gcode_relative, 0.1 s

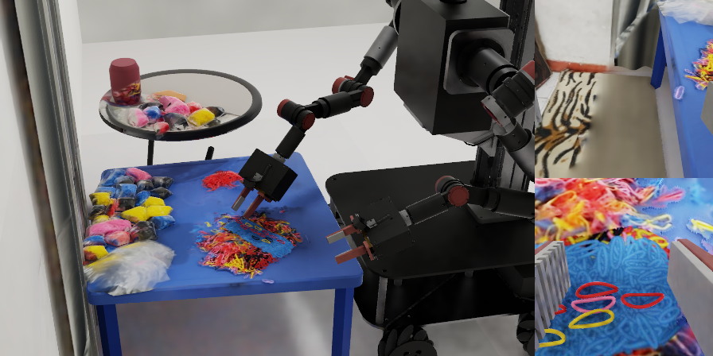R 552 69 59, 66 34 -67, 46 -89 0, 42. L 390 397 141, 93 -1 -37, -1 -100 1, 70. Camera 810 1720 1118, -17 -85 -50, -98 19 0

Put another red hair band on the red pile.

T1 G91 G1 X-0.9 Y2.8 Z-8.7 A-0.4 B0.1 C0.7 S41.9
